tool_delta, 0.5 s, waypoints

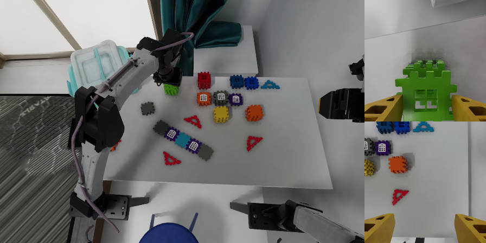R 359 420 198, 0 90 43, 100 2 -5, 55. L -74 647 430, 5 97 25, 98 0 -22, 43. Camera 719, -4 93 36, 100 4 0

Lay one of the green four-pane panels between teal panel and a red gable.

R500500500500500500501 L329599453491500534485
